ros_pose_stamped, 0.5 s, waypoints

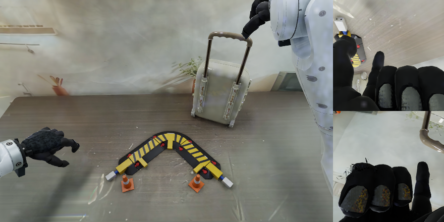R 564 -231 470, 40 35 -85, -83 54 -17, 47, tips -6 -132 203, -2 -186 196, 3 -134 103, 12 -132 88, 23 -131 82. L 397 325 131, -14 -36 -92, 98 -16 -9, 36, tips -38 139 188, -32 177 183, -32 128 99, -19 132 92, -5 139 85. Camera 79 -11 700, 67 2 -74, 0 -100 -2
right_pose: {position: {x: 0.5638, y: -0.2308, z: 0.4696}, orientation: {x: -0.479, y: 0.833, z: 0.056, w: 0.273}}
right_gripper: {position: 0.0470}
right_thumb: {thumb_x: -0.0060, thumb_y: -0.1321, thumb_z: 0.2029}
right_index: {index_x: -0.0017, index_y: -0.1859, index_z: 0.1963}
right_middle: {middle_x: 0.0026, middle_y: -0.1337, middle_z: 0.1027}
right_ring: {ring_x: 0.0116, ring_y: -0.1325, ring_z: 0.0883}
right_little: {little_x: 0.0226, little_y: -0.1306, little_z: 0.0824}
left_pose: {position: {x: 0.3968, y: 0.3252, z: 0.1311}, orientation: {x: 0.743, y: 0.640, z: -0.175, w: 0.091}}
left_gripper: {position: 0.0361}
left_thumb: {thumb_x: -0.0382, thumb_y: 0.1385, thumb_z: 0.1882}
left_index: {index_x: -0.0325, index_y: 0.1772, index_z: 0.1828}
left_middle: {middle_x: -0.0320, middle_y: 0.1283, middle_z: 0.0989}
left_ring: {ring_x: -0.0194, ring_y: 0.1323, ring_z: 0.0918}
left_little: {little_x: -0.0049, little_y: 0.1387, little_z: 0.0852}

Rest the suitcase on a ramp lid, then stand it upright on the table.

right_pose: {position: {x: 0.5958, y: -0.2184, z: 0.4707}, orientation: {x: -0.447, y: 0.840, z: 0.044, w: 0.304}}
right_gripper: {position: 0.0496}
right_thumb: {thumb_x: -0.0058, thumb_y: -0.1323, thumb_z: 0.2029}
right_index: {index_x: -0.0016, index_y: -0.1857, index_z: 0.1963}
left_pose: {position: {x: 0.3971, y: 0.3253, z: 0.1311}, orientation: {x: 0.743, y: 0.640, z: -0.175, w: 0.091}}
left_gripper: {position: 0.0385}
left_thumb: {thumb_x: -0.0380, thumb_y: 0.1386, thumb_z: 0.1882}
left_index: {index_x: -0.0323, index_y: 0.1770, index_z: 0.1827}
left_little: {little_x: -0.0049, little_y: 0.1387, little_z: 0.0853}
